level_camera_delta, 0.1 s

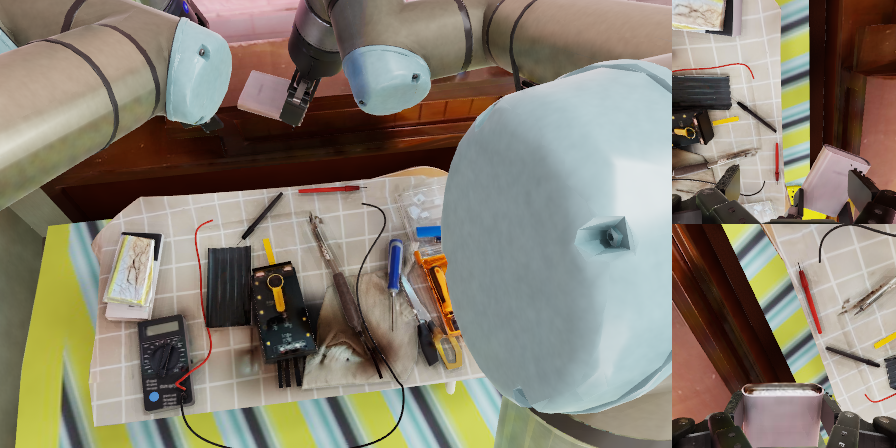R -37 694 503, -24 97 7, -29 0 -96, 65. L -136 617 451, 28 96 2, -7 0 100, 87. Camera 840, 2 91 41, 100 -3 0

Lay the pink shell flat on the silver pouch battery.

R489485486501478500460 L500500500500500500501
